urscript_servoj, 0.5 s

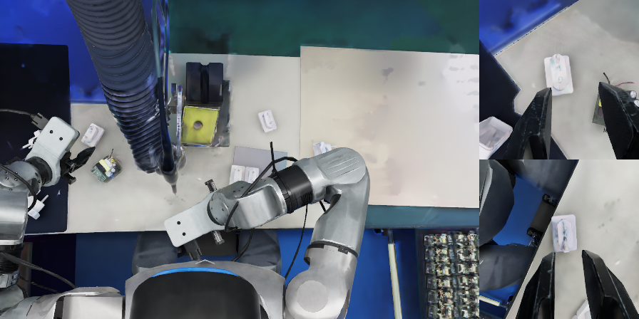R joints -72 -31 73 -44 58 77 13, 116 5 68, -14 30 -94, 91 42 0, 19. L joints 3 60 9 -20 -29 52 -42, 253 230 56, 49 -40 -78, -59 -80 4, 33. Camera 142 -4 857, 10 -8 -99, -1 -100 8
servoj([-1.2588, -0.5395, 1.2667, -0.7741, 1.0090, 1.3488, 0.2261]) # right
rq_move(195) # right
servoj([0.0553, 1.0471, 0.1650, -0.3517, -0.5046, 0.9073, -0.7360]) # left
rq_move(153) # left

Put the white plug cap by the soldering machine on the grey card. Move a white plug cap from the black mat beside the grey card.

servoj([-1.2522, -0.5438, 1.2702, -0.7742, 1.0119, 1.3418, 0.2171]) # right
servoj([0.0407, 1.0531, 0.1912, -0.3401, -0.5053, 0.9236, -0.7292]) # left
rq_move(152) # left
